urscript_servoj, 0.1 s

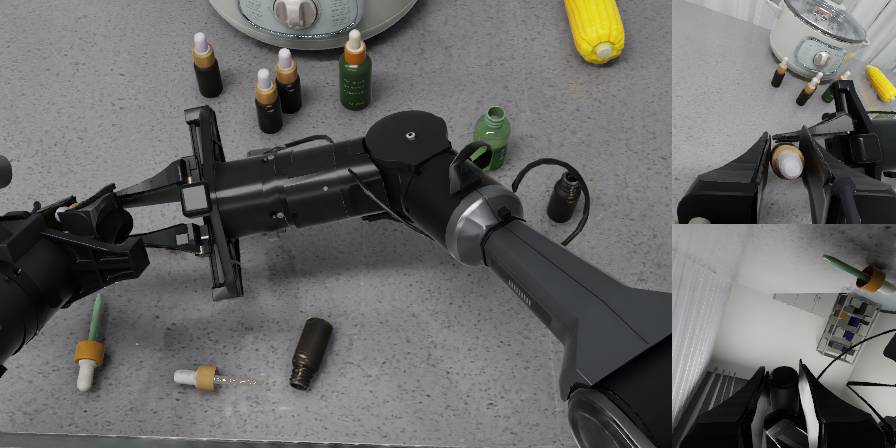R joints 30 130 -104 90 63 52, 350 169 119, -13 98 -16, -91 -19 -38, 22. L joints -24 66 -45 29 14 -54, 339 183 152, 84 -20 -50, -7 -96 27, 22. Camera 11 -15 690, 51 4 -86, 3 -100 -2
servoj([0.5306, 2.2629, -1.8149, 1.5702, 1.1033, 0.9001]) # right
rq_move(199) # right
servoj([-0.4196, 1.1586, -0.7914, 0.4981, 0.2488, -0.9435]) # left
rq_move(199) # left

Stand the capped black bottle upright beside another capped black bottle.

rq_move(159) # right
servoj([-0.4191, 1.1598, -0.7868, 0.4863, 0.2455, -0.9231]) # left
rq_move(222) # left
